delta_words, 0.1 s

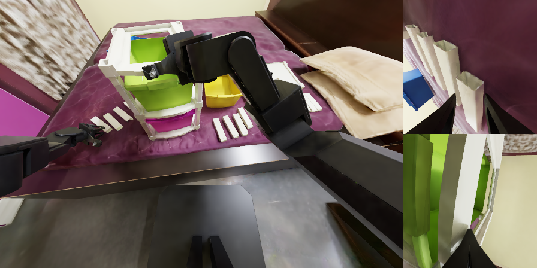R -83 181 362, -53 38 76, -21 -92 32, 0. L -578 557 346, 22 68 70, -45 70 -55, 36. Base. Camera 590, 0 87 50, 100 0 0

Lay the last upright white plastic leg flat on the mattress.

R up 3 away 1 tipaway 0 L left 16 up 19 near 15 tipaway 0 open 8
